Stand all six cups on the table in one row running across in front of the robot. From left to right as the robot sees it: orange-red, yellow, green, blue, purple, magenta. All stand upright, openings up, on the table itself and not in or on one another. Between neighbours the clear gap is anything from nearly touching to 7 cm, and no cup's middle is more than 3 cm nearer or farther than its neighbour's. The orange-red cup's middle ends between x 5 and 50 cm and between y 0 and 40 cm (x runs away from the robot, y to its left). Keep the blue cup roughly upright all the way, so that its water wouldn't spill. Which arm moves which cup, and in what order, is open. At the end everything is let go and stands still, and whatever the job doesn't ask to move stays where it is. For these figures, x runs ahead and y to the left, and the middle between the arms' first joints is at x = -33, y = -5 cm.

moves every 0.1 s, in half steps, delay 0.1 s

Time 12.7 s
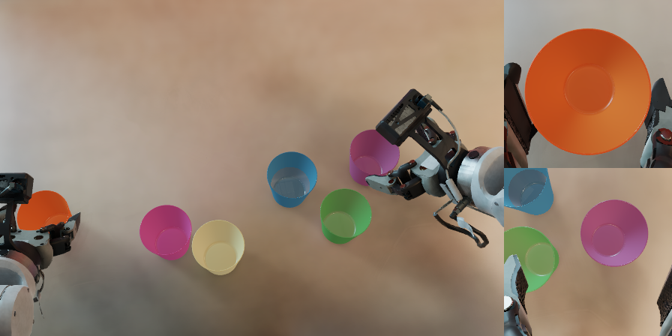C569 R550708340448571548568500573103e616687243 L421732323499571570600500501088e444693202

R438498480498490496500 L500482500500500500517
R411496474500488496500 L500466500
R384496467498482496500 L501428492
R374496464495478494500e450498549 L500398484
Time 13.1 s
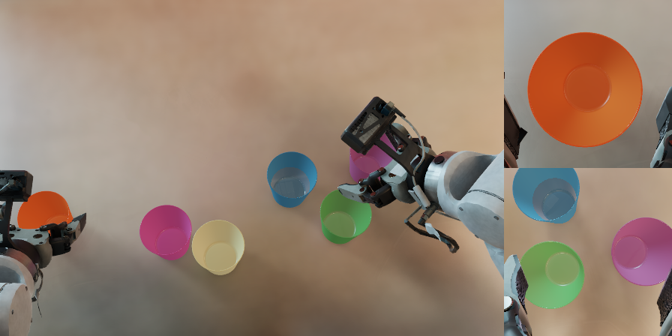C569 R534708335447574543562499579103e610688248 L422726321500572570600500501104e444693202

R372496466497476494500e447492555 L501396474
R376496466497474492500 L503410464
R374496464495474492500 L504448461
R370494464497474494500 L503474468
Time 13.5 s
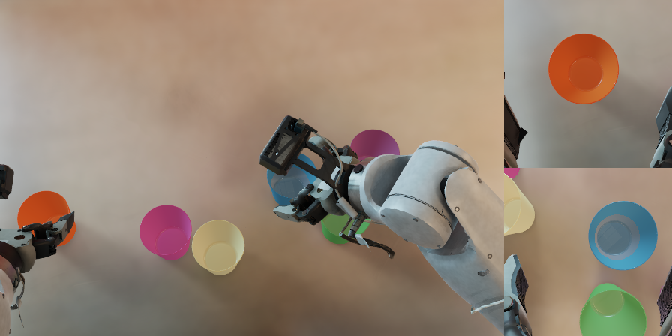C569 R509708327445578531548499588103e598686258 L423708315499571571600500501104e442693201

R370500464497474494500e422476550 L502496480e486496477
R372504462495474492500e422470550 L499498492e481494486
R378516468497478492500
R380528467497480494500
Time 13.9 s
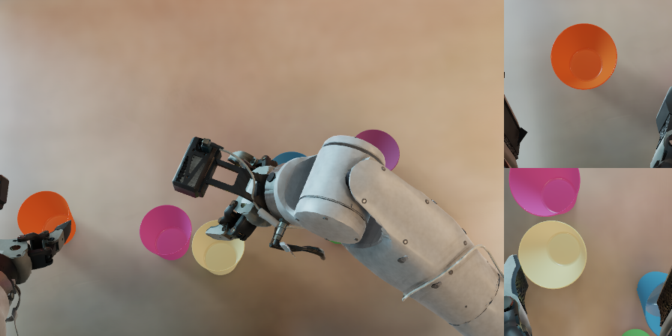C569 R484710321444581520532499595103e582683265 L423708313499571570600500501104e441693198

R407544471498486496500
R429550477500492498500
R462544486 Le481494492
R483532490e492496503 Le477492490
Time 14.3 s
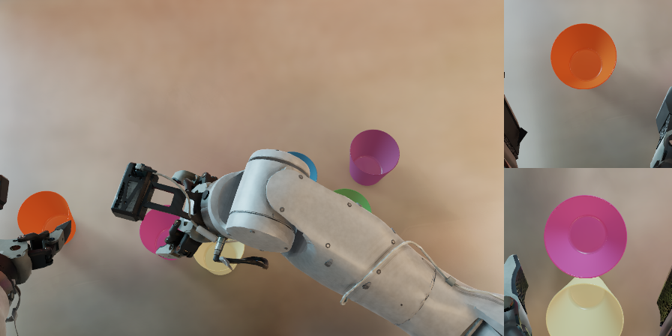C569 R469719316445582515526499597103e571681267 L423708313500571571600499501104e440693197

R496518496e503496506
R502508502
hold
hold
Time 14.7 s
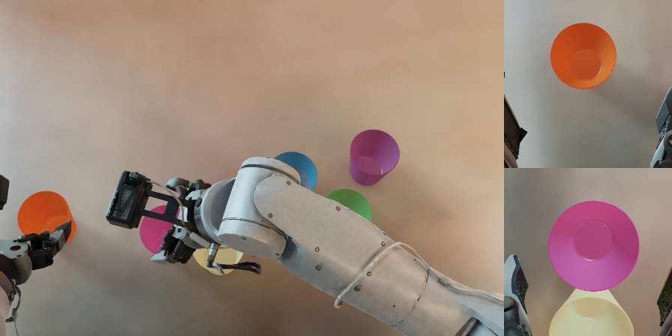C569 R469721316445582515525499597103e571680267 L423708313499571570600500501104e438692197

hold
hold
hold
hold
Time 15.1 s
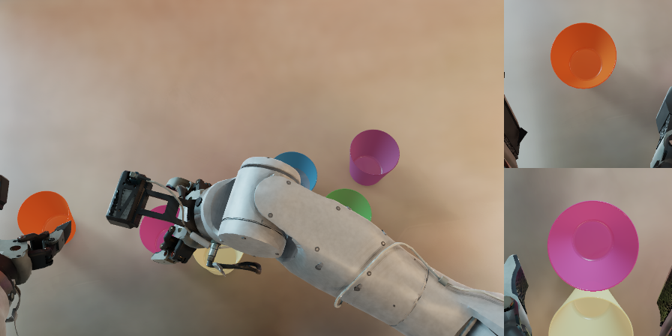C569 R469721316445582515526499597103e570680267 L423708313499571570600500501104e438692196

hold
R494514501
R488528501
R490544497
R492552497
R497546494
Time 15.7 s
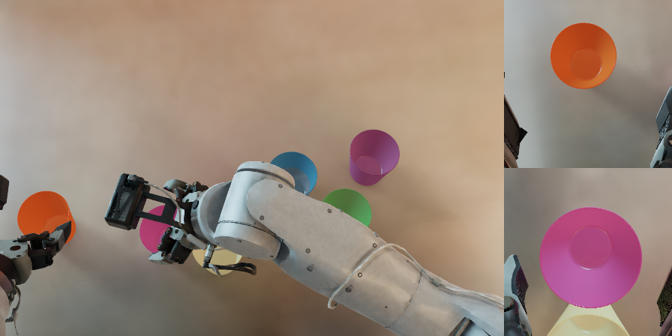C569 R467728317444582516526499597103e569681266 L423708313499571570600500501104e438692196

R499532494
R500514496498498500460
R500504496498498500460
R498490498500500500466
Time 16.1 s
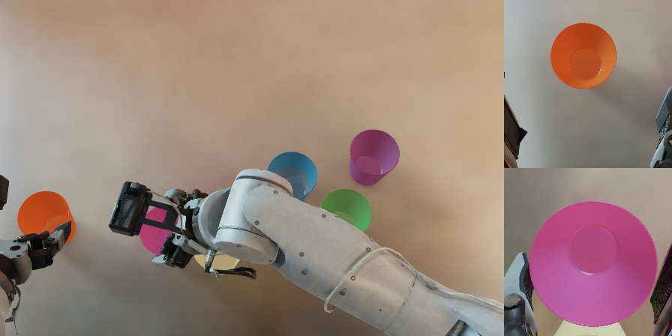C569 R467732316445582514525500597086e569681266 L423708313499571570600500501104e438692196

R498482498500500500474
R498468498500500500474
R498460500500500500474
R498464502
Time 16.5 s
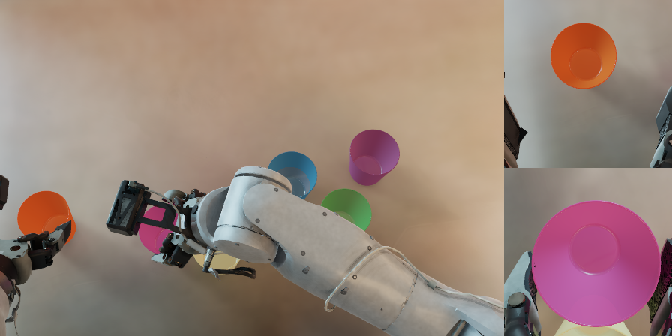C569 R467728316445583514525500597086e569681266 L423708313499571570600500501104e438692196

R498472502
R500484502
R498492500
hold
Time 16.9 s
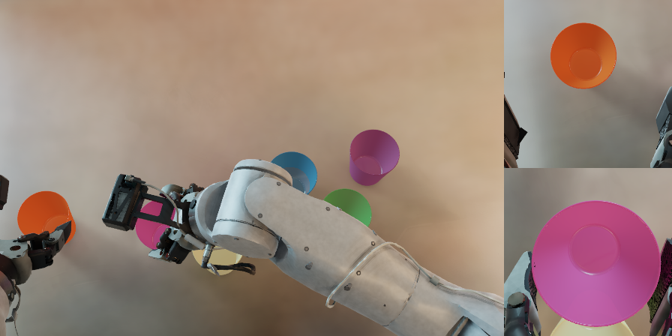C569 R467724316445582514525500597086e569680267 L423708313499571570600500501104e438692196

hold
R500482500
R500464500
R502432504
R507412505
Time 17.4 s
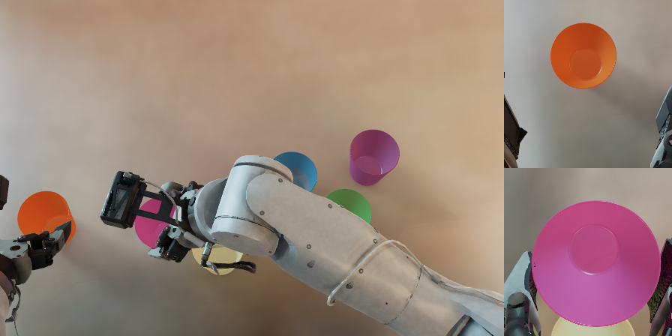C569 R468718316446583514525500597086e570679268 L423708313499571570600500501104e438692196

R538418518502508502490
R571438529502514502490
R609472542502522502490
R629494546500526500490e606504500
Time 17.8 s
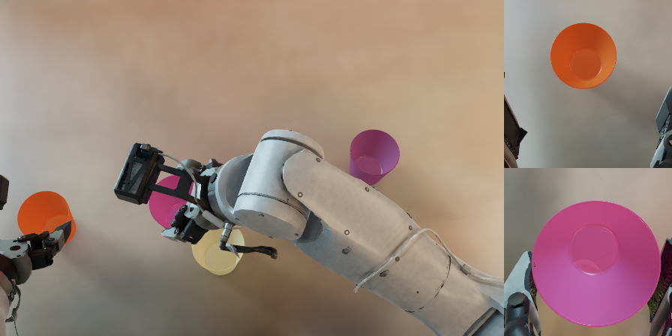C569 R480705321446582520534500594086e578678270 L423708313499571570600500501104e438692196

R639506545500532498490e612500495
R642502551502534498490
R639504545500534500490
R639504547500538500490
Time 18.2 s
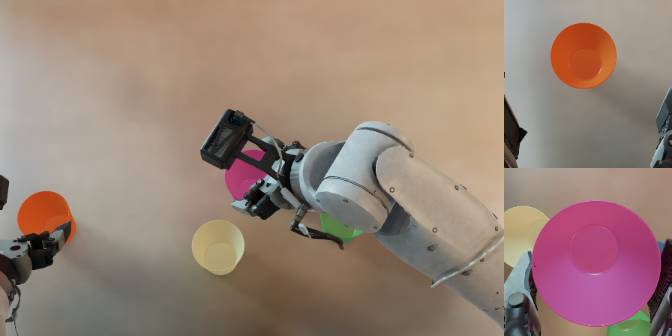C569 R507705331452582531555500584086e598678268 L423708313499571570600500501104e438692196

R639504545500538498490e590486475
R637502543500538498490e586478476
R641502547502538498490
R639502545502536498490
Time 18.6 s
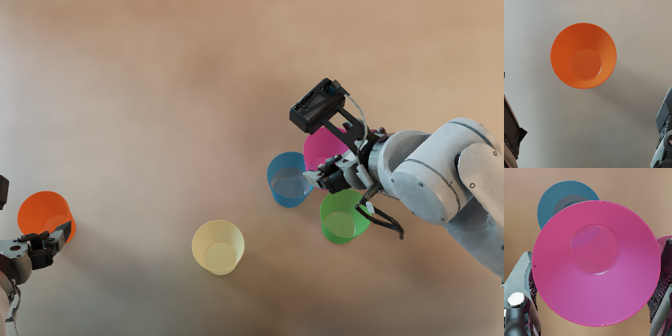C569 R534705340462582543576500566086e613676262 L423708313499571570600500501104e438692196

R639504543500536498490
R637502543500534500490
R629506542500530500490e552474477
R620512539500526498490e544474480
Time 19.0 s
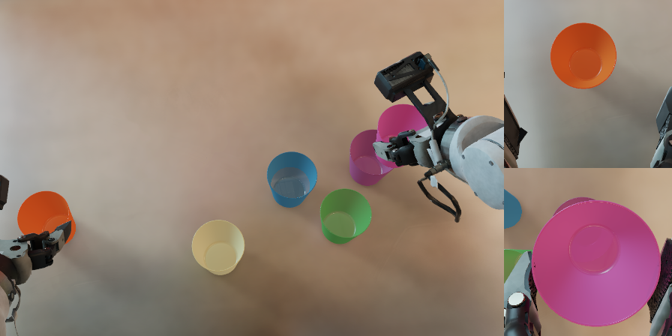C569 R560705349473582551589500546086e624673256 L423708313499571570600500501104e438692196

R604548532500520498490
R585584526498516500490
R555608509496510498490
R534604503498506498490
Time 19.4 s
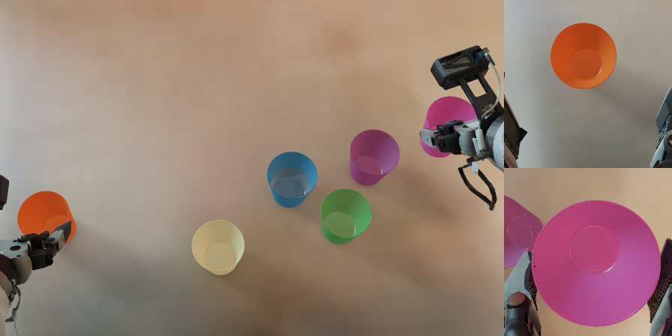C569 R578718355480581554593499536086e628672252 L423708313499571570600500501104e438692196

R512580497
R504560496
R498538498
R500528496
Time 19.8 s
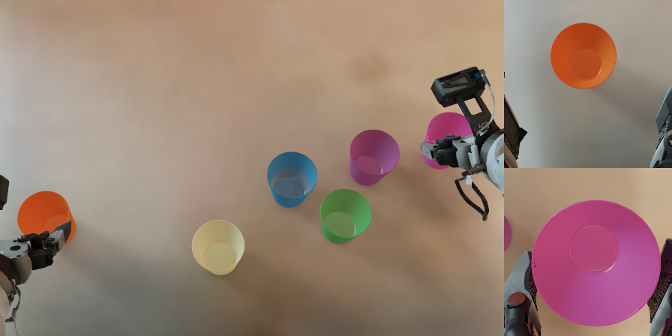C569 R579730355480582554594499535086e627675251 L423708313499571570600500501104e438692196

R500514496
R500508498
R500504498
R500504498
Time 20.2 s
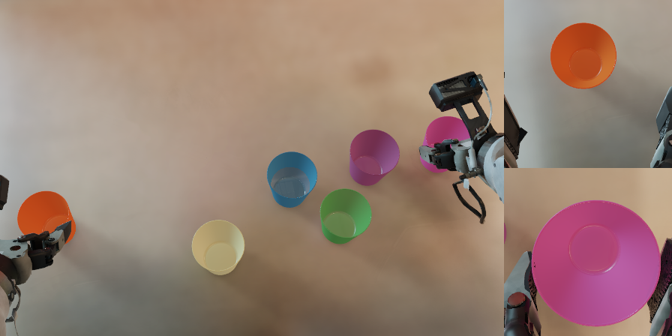C569 R579732355480582554594499535086e626675250 L423708313499571570600500501104e438692196

hold
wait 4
R498498500500500500522 L516500500
R500498500500500500522 L532500499500502500500
R500482500500500500518 L572502497500508500500
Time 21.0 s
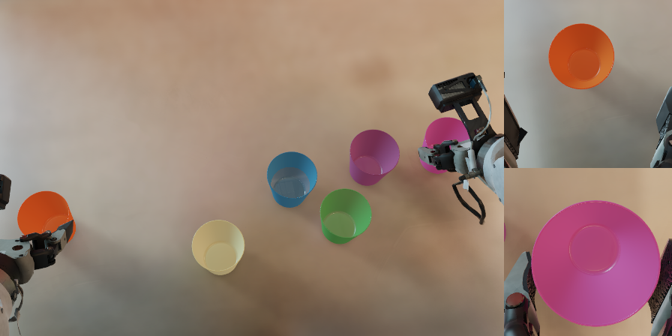C569 R579732355480582554594499535102e627675250 L426707313500571571600500501104e439692196

R500466498 L602502494500512500500
R501428494 L630502494500516500500e519506490
R505396487504500502500 L636502493500518500500e516504496
R508394477510500503500 L642502492500520500500
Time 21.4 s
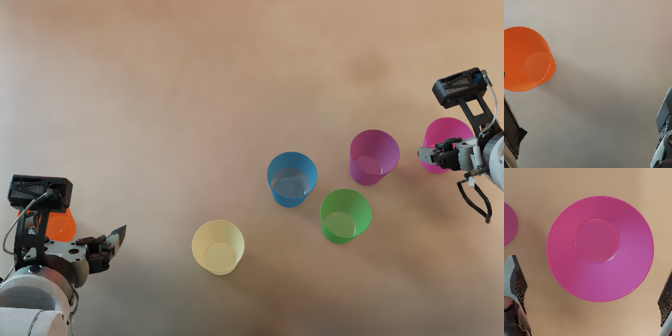C569 R579720353480582554594500535104e630672249 L449708312506571571600500491104e444694195

R511410465514500503500 L640502493500520500500
R510452459510498501500 L640514493498518498500
R509476465506498501500 L636526495500516498500
R508494479e512498477 L614540495500514500500
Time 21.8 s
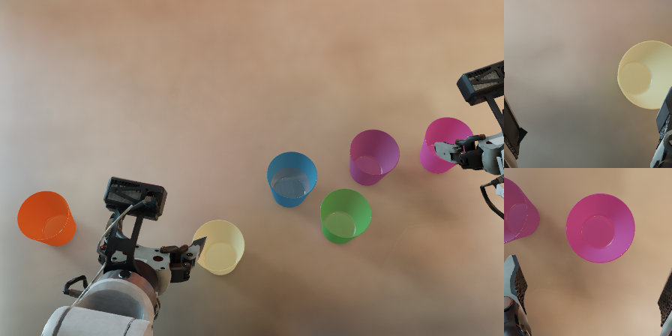C569 R580708346477577559594500535104e637668244 L477710311515570570598500479104e450695195

R505498493e501506490 L588554494498510500500
L548550495
L522540496
L504520500
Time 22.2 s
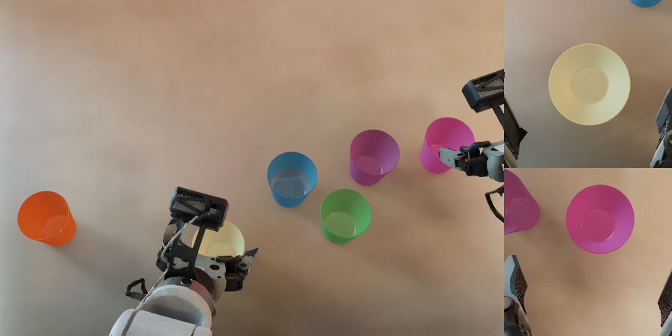C569 R581708345478577560594500535104e638668242 L488719310518571569597500475105e454696195

L504508498
hold
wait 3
L499518506
L499534512
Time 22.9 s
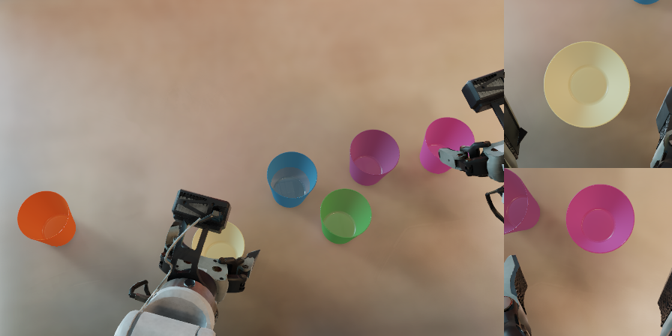C569 R581708345478577560594500535105e638668242 L489721310518571569597500475104e454696194

L499550508
L500554504
L502546500
L500534498
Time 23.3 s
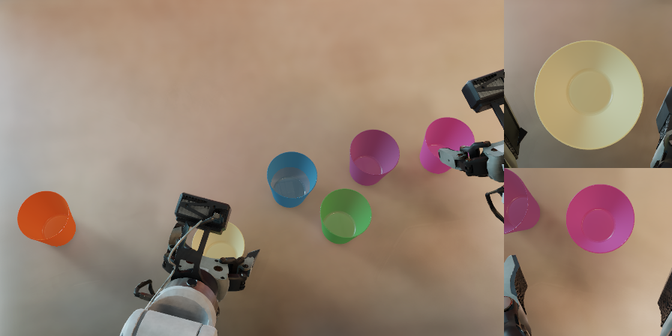C569 R581708345478577560594500535105e638668242 L489730312517571568597500475105e454696194

L500514498500502500460
L500504498500500500460
L500492500500500500465
L500484500500500500473
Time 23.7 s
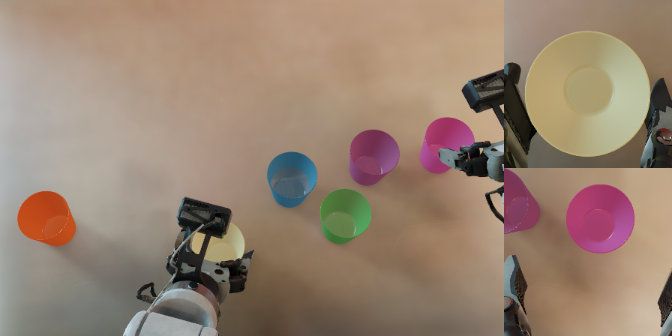C569 R581708345478577560594500535105e638668242 L489732311518571568597500475086e454696193

L500470502500500500473
L498460502502500500473
L498462504
L498472504
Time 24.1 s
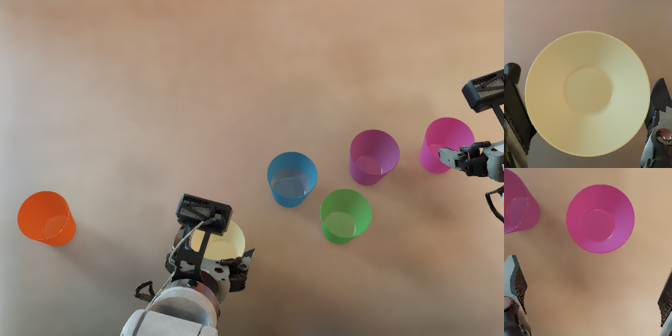C569 R581708345478577560594500535105e638668242 L489726311518571568597500475086e454696194

L498484504
L498492504
hold
hold
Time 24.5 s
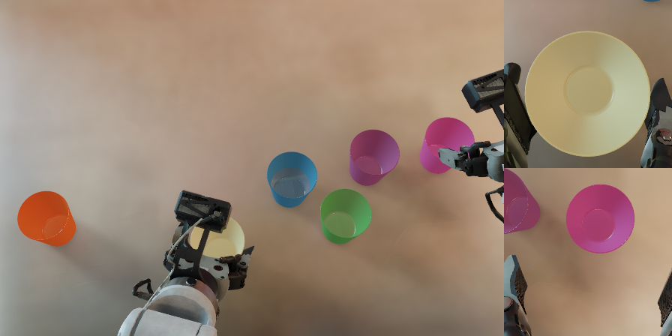C569 R581708345478577560594500535105e638668242 L489724312518571569597500475086e454696195

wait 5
L490488505
L481478510
L443480530
L412488543
L383502554
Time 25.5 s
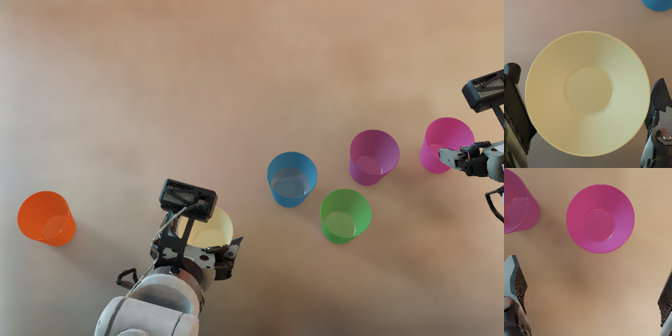C569 R581708345478577560594500535105e638668242 L479721316519570568597499474086e450695199

L375512558
L387526553
L404534545
L442542526
